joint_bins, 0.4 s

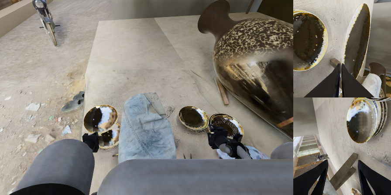R joints 36 46 2 -115 120 -3 3, 434 -286 256, 89 7 -45, -45 -4 -89, 51. L joints 35 33 12 -102 112 8 0, 428 349 220, 89 2 -45, 45 -3 89, 2. Torso joints 178. Base. Camera 62 61 901, 69 0 -72, 0 -100 0

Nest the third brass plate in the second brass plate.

132 142 150 124 135 166 127 148 138 156 153 107 143 155 130 0 128 128 128 128
